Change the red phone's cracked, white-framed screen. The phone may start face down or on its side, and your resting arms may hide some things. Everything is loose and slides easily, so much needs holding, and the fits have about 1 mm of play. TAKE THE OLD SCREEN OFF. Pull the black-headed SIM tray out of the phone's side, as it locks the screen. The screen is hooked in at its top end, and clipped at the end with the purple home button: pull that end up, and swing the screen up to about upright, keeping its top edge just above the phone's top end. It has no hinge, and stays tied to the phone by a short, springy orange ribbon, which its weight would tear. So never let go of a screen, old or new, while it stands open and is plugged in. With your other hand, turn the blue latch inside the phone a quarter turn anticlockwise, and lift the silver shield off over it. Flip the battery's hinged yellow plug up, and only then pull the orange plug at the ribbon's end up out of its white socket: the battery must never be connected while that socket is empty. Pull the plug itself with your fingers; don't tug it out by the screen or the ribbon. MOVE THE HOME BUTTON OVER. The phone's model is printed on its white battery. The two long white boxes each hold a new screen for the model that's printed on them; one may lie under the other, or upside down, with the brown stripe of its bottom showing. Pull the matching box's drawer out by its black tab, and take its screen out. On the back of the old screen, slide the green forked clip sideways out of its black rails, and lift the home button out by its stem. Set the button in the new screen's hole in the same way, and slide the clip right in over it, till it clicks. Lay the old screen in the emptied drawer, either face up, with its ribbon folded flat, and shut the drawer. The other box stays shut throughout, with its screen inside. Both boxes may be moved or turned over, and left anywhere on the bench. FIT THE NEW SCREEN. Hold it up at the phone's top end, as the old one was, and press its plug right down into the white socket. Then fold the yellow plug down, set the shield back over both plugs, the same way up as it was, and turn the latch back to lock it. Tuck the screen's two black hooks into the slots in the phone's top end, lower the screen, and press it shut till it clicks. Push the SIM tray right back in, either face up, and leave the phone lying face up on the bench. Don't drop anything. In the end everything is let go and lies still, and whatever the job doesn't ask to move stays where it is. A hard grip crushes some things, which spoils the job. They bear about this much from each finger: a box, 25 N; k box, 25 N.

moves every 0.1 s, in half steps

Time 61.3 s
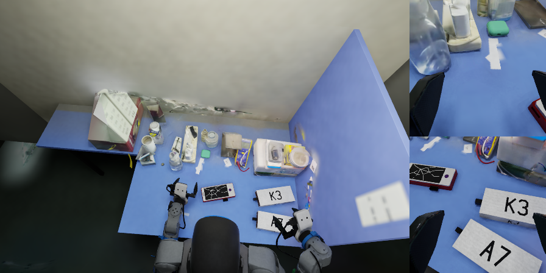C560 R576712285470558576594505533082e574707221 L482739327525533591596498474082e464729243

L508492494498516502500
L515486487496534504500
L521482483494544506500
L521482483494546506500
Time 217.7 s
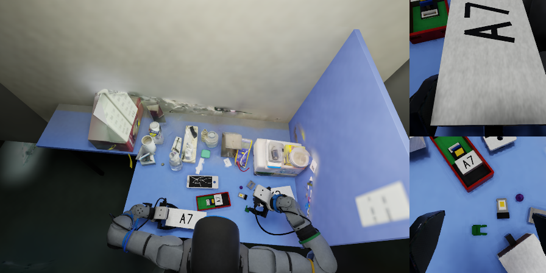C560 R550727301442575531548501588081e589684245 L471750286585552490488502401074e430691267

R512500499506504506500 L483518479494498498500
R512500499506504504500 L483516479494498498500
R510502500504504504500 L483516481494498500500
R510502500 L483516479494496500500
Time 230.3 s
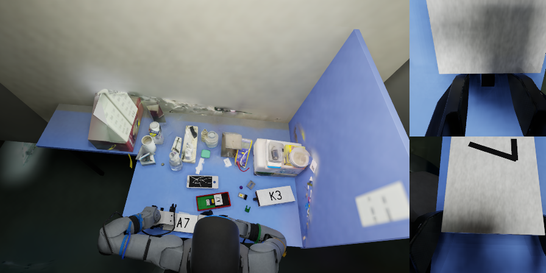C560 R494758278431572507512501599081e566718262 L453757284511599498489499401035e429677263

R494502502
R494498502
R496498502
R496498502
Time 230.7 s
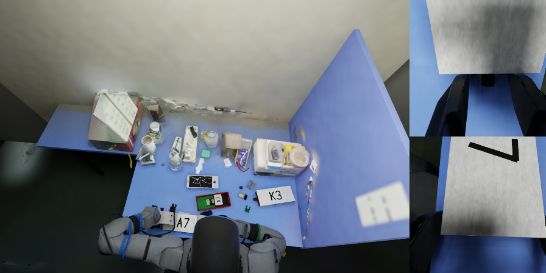C560 R494758278431572507512501599081e566718262 L454757284511599498489499401035e429677263

R498498502
hold
R498498502500500500487 L498500500500502500473
R498498500500500500487 L498500500500502500473
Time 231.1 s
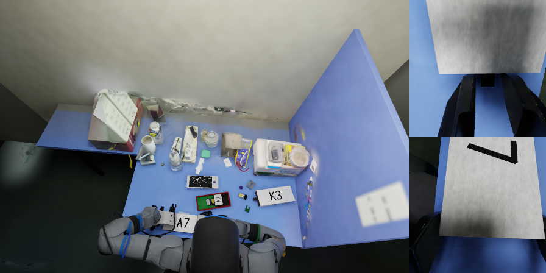C560 R493758279430571508512500599075e566718262 L453757284511599498489499401018e429677263

R500498500500500500492 L500500500500502500485
R500500502500500500494
R500500500500500500494
R500500500500500500494
R500500502500500500504
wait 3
L476500503
L454500506
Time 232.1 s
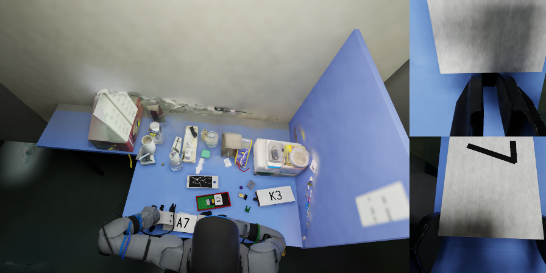C560 R493758279431571508511500599074e566718262 L452757284511599498488500401012e429676262

L430500507
L418500508
L426500505
L424500506
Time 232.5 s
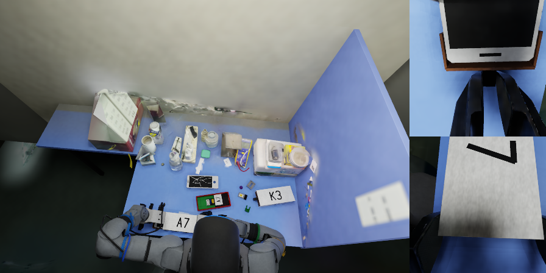C560 R493758279431572508512500599074e566718262 L440757286512599498488500401012e429674261

L420500504
L426500503
L424500504
L426500503
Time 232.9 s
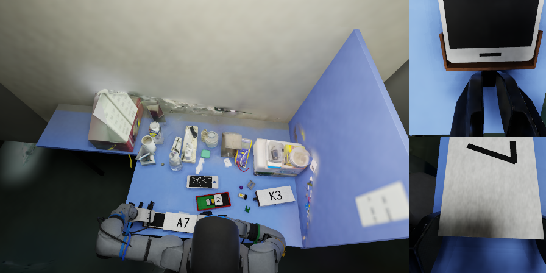C560 R493758279431571508512500599074e566718262 L429757287512599498487500401012e429675261

L428500503
L452500502
L460500502
L462500502
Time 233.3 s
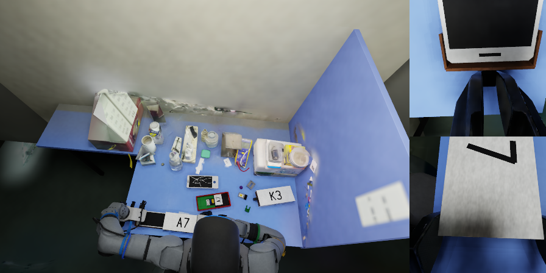C560 R493758279431571508512500599074e566718262 L421757288512599498487500401012e429678263

L460500500500496502490
L466500500
L472500497498496502504
L474500497
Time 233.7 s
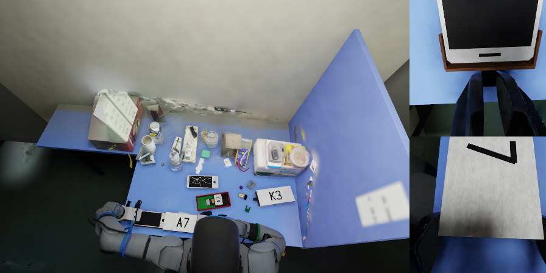C560 R493757279431571508511500599074e566718262 L416757289511599498486500401012e429681264

L476500499500496502490
L476500499
L476500499500496502504
L480500497
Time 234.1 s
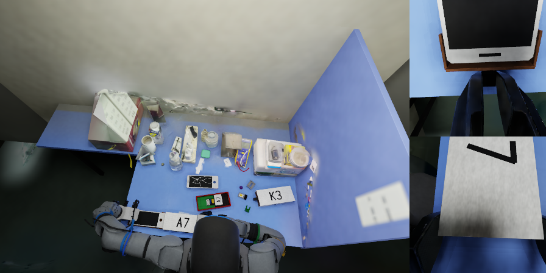C560 R493757279430571508511500599074e566718262 L413757289511599498486500401012e429683265

L488500497498496502490
L492500496
L492500498500496502504
L494500498
